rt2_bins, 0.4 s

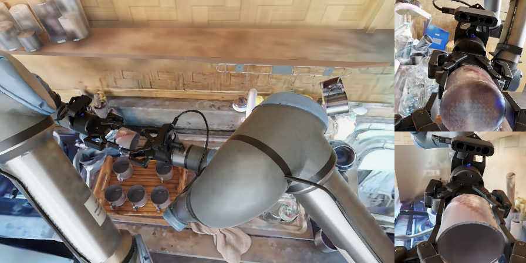R 454 294 243, 25 96 -10, 97 -25 0, 68. L 460 312 247, -25 -96 -15, -96 22 17, 73. Camera 70 1 870, 57 10 -82, 11 -99 -5

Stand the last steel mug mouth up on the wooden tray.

0 125 119 118 105 138 123 149 132 145 131 130 128 126 1
